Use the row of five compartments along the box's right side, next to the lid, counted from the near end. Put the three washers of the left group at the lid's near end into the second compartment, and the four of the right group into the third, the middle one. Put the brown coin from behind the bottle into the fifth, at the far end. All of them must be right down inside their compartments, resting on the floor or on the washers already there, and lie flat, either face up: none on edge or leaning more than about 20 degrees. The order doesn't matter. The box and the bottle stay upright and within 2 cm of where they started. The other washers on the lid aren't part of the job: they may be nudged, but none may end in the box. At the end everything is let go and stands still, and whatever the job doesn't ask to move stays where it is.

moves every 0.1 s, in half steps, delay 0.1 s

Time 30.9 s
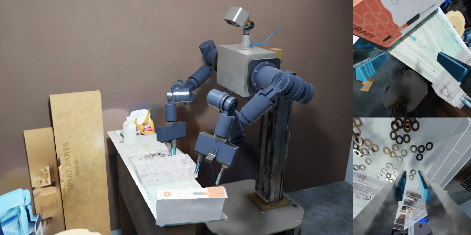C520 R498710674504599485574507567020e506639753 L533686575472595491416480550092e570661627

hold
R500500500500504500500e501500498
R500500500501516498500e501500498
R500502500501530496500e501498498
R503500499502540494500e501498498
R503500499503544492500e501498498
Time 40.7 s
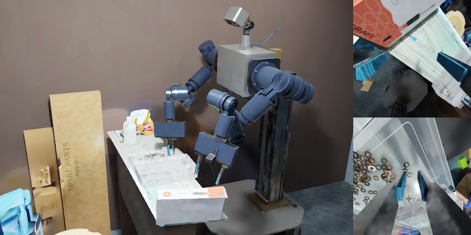C520 R496712685504599485595491471020e505648762 L533686575472595491416480550092e570661627

R499506515503508499500e501508509
hold
hold
hold
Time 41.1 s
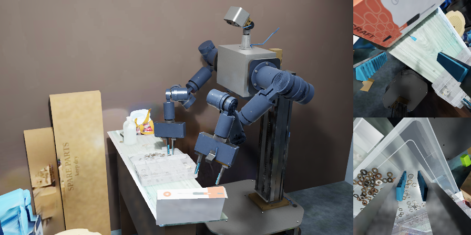C520 R496713687504599486595491468020e505650764 L533686575472595491416480550092e570661627

hold
R500502500
R499502497
R497500497500498500500
R499502497
R501506498
R500506500
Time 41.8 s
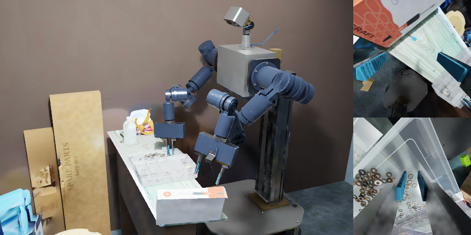C520 R496713686505599485595491469020e505649764 L533686575472595491416480550092e570661627

R500504500
R498504499
hold
hold
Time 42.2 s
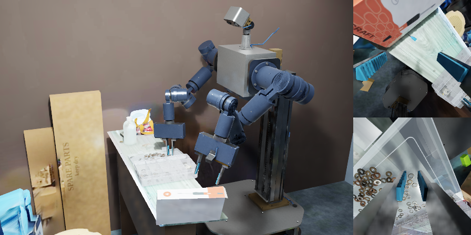C520 R496713686504599485595491469020e505649764 L533686575472595491416480550092e570661627

hold
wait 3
R500502500500500500487
R500502500500500500487
hold
